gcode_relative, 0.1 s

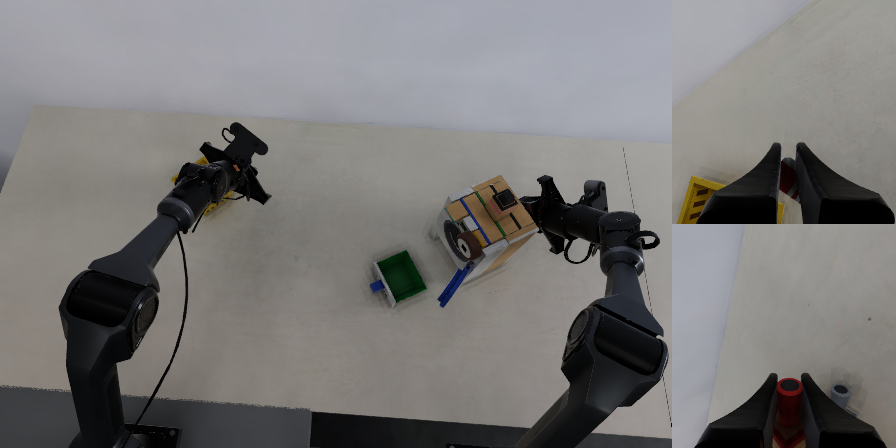R 506 -407 81, 60 36 -71, -61 -37 -71, 17. L 551 171 91, 58 -14 -80, -55 -79 -27, 11. Camera 71 -36 966, 39 2 -92, 6 -100 0

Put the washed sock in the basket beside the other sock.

T1 G91 G1 X0.0 Y0.0 Z0.0 A0.0 B0.0 C0.0 S0.0
T2 G91 G1 X-3.6 Y23.9 Z-6.0 A0.5 B-0.5 C1.8 S8.0
